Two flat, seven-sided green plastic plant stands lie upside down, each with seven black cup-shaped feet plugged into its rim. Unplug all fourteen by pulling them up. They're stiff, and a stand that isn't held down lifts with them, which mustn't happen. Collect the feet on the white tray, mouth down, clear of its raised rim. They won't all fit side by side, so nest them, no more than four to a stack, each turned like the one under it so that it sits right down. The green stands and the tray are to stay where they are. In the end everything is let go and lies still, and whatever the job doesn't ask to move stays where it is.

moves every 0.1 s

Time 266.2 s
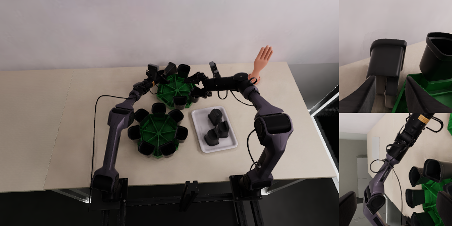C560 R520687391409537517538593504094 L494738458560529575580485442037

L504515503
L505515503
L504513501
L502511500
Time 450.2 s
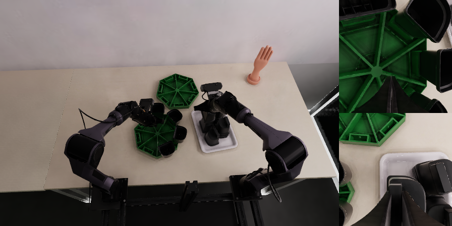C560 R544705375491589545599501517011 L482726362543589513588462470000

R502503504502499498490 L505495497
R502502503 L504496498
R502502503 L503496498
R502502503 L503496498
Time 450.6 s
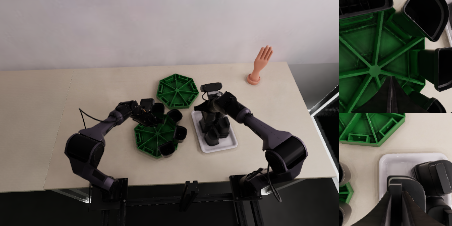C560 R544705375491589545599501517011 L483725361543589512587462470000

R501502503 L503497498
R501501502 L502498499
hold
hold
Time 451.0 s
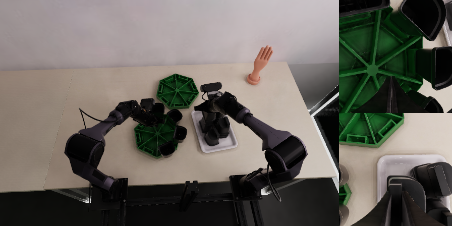C560 R545706376492588546598500517011 L483725361544589511587461470000

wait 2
R500503499
R500506498
R500514498501499500490
R500520497
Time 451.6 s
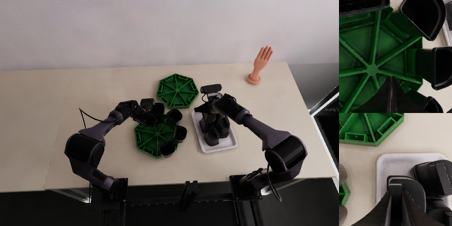C560 R545708375492588546598500517011 L483725361544589511587461470000

R500525498
R499528499
R499527501
R498524501
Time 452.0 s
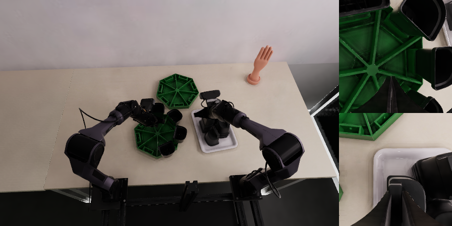C560 R545718375492588547598499518011 L483725361544589511587461470000

R498516501
R499513501
R499512501
R499511500
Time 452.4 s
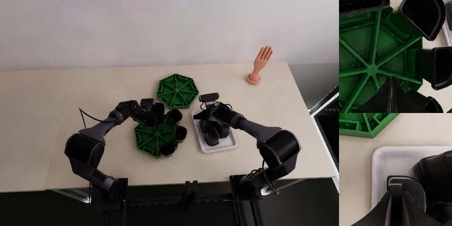C560 R545723375492588547598499518011 L483725361544589511587461470000

R499510500
R500509500
R500508500
R500508500
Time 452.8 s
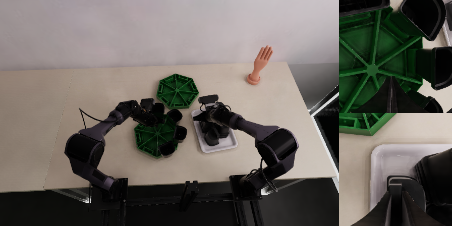C560 R545726375492588547598499518011 L483725361544589511587461470000

R500508500
R500506500
R500503500
hold
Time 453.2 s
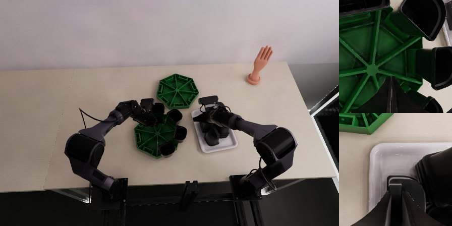C560 R545727375492588547598499518011 L483725361544589511587461470000

hold
hold
R499500499500500500519
R500500499500500500519
R500493498500500500515
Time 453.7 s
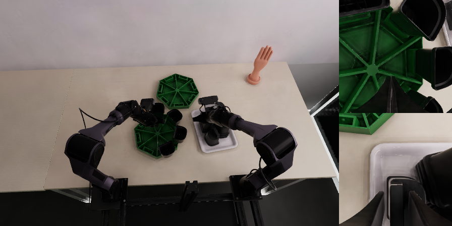C560 R545727375492588547598499518028 L483725361544589511587461470000

R501486497
R502473494
R502459492
R501462493
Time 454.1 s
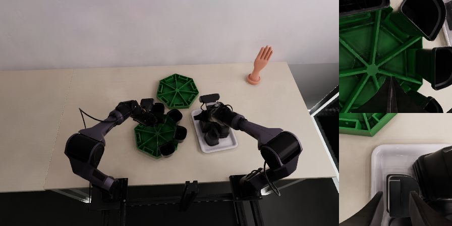C560 R546720373493588548598499518029 L483725361544589511587461470000

R488467492499496501500
R477470492498491500500
R475473493498490500500
R469482496498488499540
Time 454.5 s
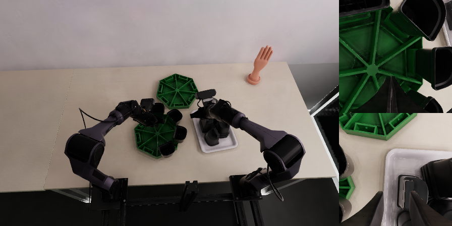C560 R539712372489588546597499526037 L484725361544589511587461470000

R463492498498486499540
R461499500497486499540
R460507503497486499523
R460511506497486499510
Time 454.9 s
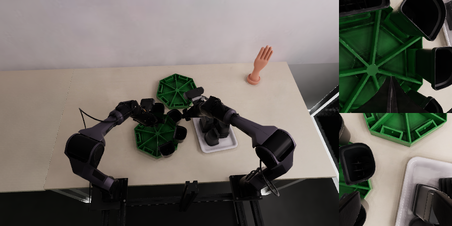C560 R526712373483589542592498540085 L484725361544589511587461470000

R461513508497486499500
R464513510497487499500
R469512511498489500500
R474510510499491500500
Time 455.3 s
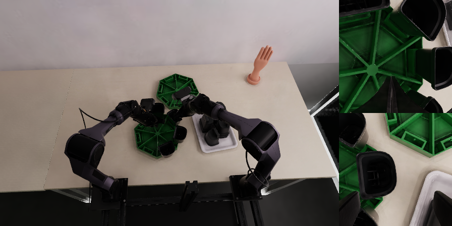C560 R516718377480591537585498552086 L484725361544589511587461470000

R478508508499493501500
R481505507499494501500
R486502505500496502500
R487500503500496502500
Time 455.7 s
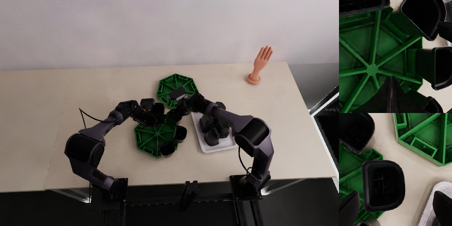C560 R511721379478591535582498557086 L484725361544589511587461470000

R488500502500496501500
R487500502500496501500
R488500501499496501500
R488500501499496501500
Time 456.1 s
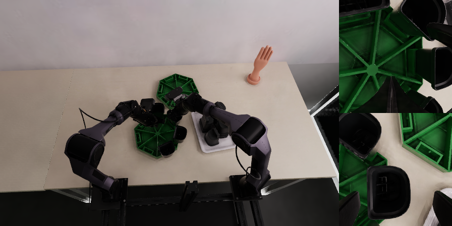C560 R508722380477591534580498560086 L484725361544589511587461470000

R488500501499496501500
R491499500499497501500
R495499499
R497498498
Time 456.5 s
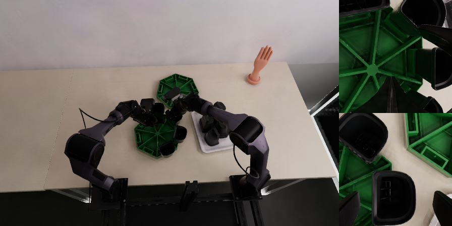C560 R506723380476591533578498562086 L484725361544589511587461470000

R498497498
R498497498
R498497498
R498498499
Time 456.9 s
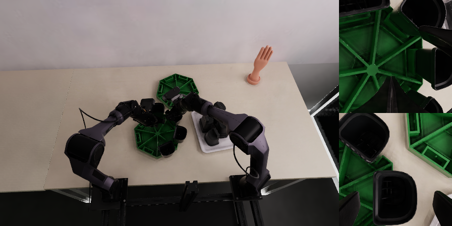C560 R506723380475591533578499562086 L484725361544589511587461470000

R499498499
hold
hold
hold
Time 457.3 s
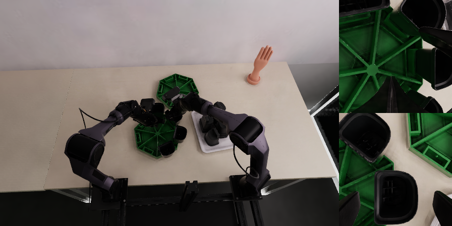C560 R506722380475591532578499563086 L484725361544589511587461470000

hold
L500505501
L500511501
L500524501
L500536500
R500505500 L499541499
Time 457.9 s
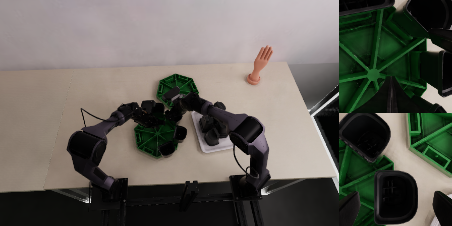C560 R506722380475591532578499563086 L484731361545589511587460470000

R499511500 L499539499
R499520500 L499533499
R500529500 L498528499
R500531500 L498523498
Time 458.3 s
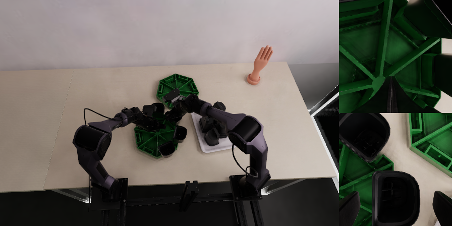C560 R506727380475591532578499563086 L485740362545589511587460470000

R500529500 L497520498
R500523501 L497518498
R500518500 L498517497499501500500
R500513500 L497517495
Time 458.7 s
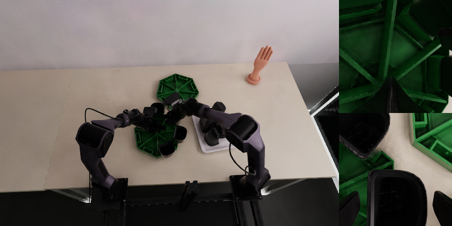C560 R505733380475591532578499563086 L485744362546588511586459470000

R501509500 L496518494498501501500
R501506500 L495519491496501503500
R501506499 L495521488495501504500
R501506499500501500484 L492527481492502506500
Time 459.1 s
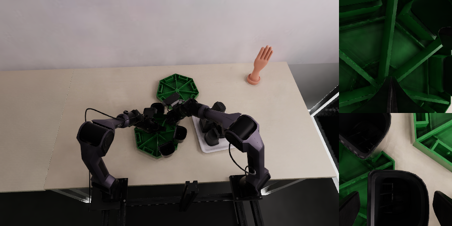C560 R505734380474591532578499563082 L485745362546588511586459469000

R501506500500501500484 L489533475490503507500
R501505500500501500468 L489532476490503507500
R501503500500501500475 L490531477491503507500
R501501500500500500486 L490529477491503507500
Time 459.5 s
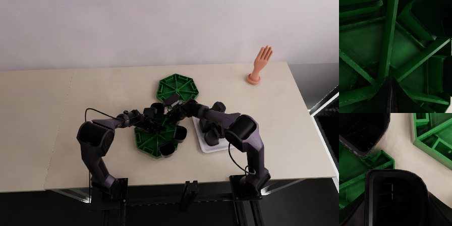C560 R505735380474591532578500562060 L485745362546588511586458470000

R501501500500500500486 L490529477491503507500
R501501500500500500486 L490529477492503506500
R501495500501500501490 L490529477492503506500
R501489501502500501490 L490528478492503506500
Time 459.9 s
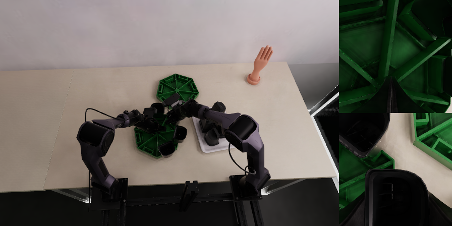C560 R505735380474591533578500562060 L485745362546588511586459470000

R501481501503500503490 L490529478492503506500
R501475502504500504490 L491529478492503506500
R501471502505499504490 L491529478492503506500
R501471503504500504490 L490529478492503506500
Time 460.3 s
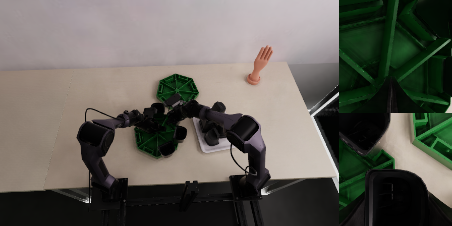C560 R506733379473590534578500563060 L485745362546588511586459470000

R500470504504500504490 L490529479492503506500
R500469505505500504490 L490529479492503506500
R500468505505500505490 L490528479492503506500
R499467506505500505490 L490528479492503506500
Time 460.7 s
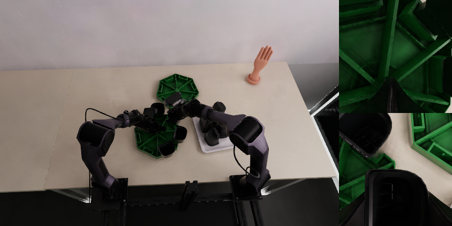C560 R506728379471589536578500563060 L485745362546588511586459470000

R500473505504500504490 L490528479492503506500
R501479504503500503490 L490529478492503506500
R502480504503500503490 L490529478492503506500
R502483504503500502490 L490528479492503506500
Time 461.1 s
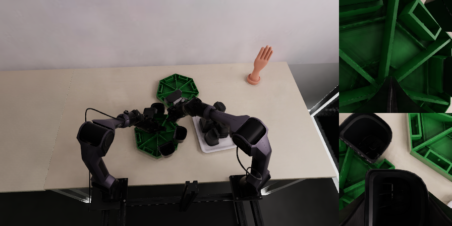C560 R506724380469587538578500563060 L485745362546588511586459470000

R502486503 L490528479492503506500
R502489503 L490529478492503506500
R502490503 L490529478491503506500
R502490503 L490529478492503506500
R502490503 L490528479492503506500
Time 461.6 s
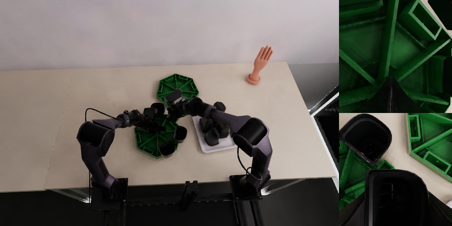C560 R506723380468586539578500563060 L485745362546588511586459470000

R502492502 L490528478492503506500
R501495502 L490528479492503506500
R500497501 L490529478492503506500
L490529478491503506500
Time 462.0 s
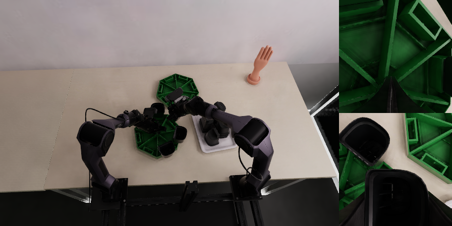C560 R506722380468586540578500563060 L485745362546588511586459470000

L490529478491503506500
L490528479492503506500
L490528478492503506500
L490529478491503506500
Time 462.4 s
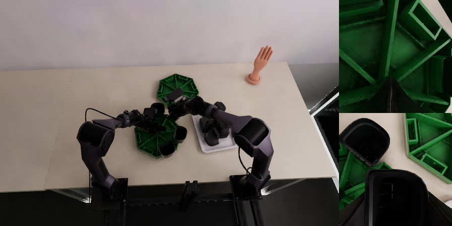C560 R506721380468586540578500563060 L485745362546588511586459470000

L490529478491503506500
L490529478492503506500
R501492499499501501490 L492514487495502504500
R502483499498502501490 L494500497499500502500
R505475497493505504490 L494490497499500502500
R507471494488509507490 L495477499500500501500
